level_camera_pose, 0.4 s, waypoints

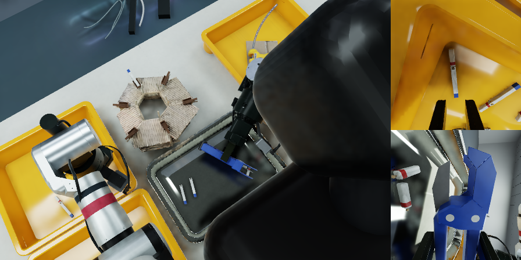R 84 837 219, -46 35 -82, -17 -94 -31, 45. L -263 847 181, -1 100 0, -50 0 -87, 19. Camera 891, 0 94 34, 100 0 0
R521709305454535418483406469045 L434712295499600500450500413019

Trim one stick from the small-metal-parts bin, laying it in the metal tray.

R521709305454535418483406469044 L434712295500600500455500411020
